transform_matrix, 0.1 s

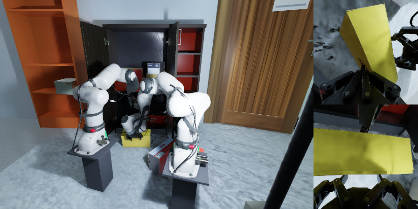R 409 194 115, 51 -4 -86, 22 -96 17, 90. L 523 228 154, -34 17 -93, -92 13 36, 0. Camera -730 -333 921, 91 26 -33, 27 -96 1
right matrix: 0.831 0.219 0.512 0.409 0.277 -0.960 -0.038 0.194 0.483 0.173 -0.858 0.115; gripper: 0.090
left matrix: -0.182 -0.922 -0.341 0.523 -0.977 0.132 0.165 0.228 -0.107 0.364 -0.925 0.154; gripper: 0.000

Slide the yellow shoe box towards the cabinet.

right matrix: 0.833 0.193 0.519 0.410 0.255 -0.966 -0.051 0.194 0.492 0.175 -0.853 0.123
left matrix: -0.183 -0.917 -0.354 0.530 -0.977 0.129 0.172 0.225 -0.112 0.377 -0.919 0.138
